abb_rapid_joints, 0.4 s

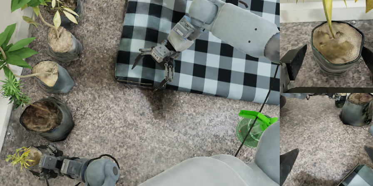R joints -24 44 -38 61 30 27 -72, 380 -146 191, -21 82 -53, 97 26 0, 101. L joints 76 -80 2 -75 -33 -24 -68, 338 298 60, 55 67 -49, 77 -64 -1, 79. Camera 115 4 1329, 20 -10 -97, -47 -88 0
T_ROB_R: MoveAbsJ [-23.6,44.1,-38.2,60.8,30.3,27.0,-72.4], vmax, fine, tool0;
T_ROB_R: g_MoveTo 100.6;
T_ROB_L: MoveAbsJ [75.7,-80.2,1.6,-74.9,-32.8,-23.7,-68.1], vmax, fine, tool0;
T_ROB_L: g_MoveTo 78.6;

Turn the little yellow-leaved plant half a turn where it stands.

T_ROB_R: g_MoveTo 101.2;
T_ROB_L: MoveAbsJ [83.1,-74.8,6.2,-89.6,-29.3,-17.6,-68.1], vmax, fine, tool0;
T_ROB_L: g_MoveTo 79.0;
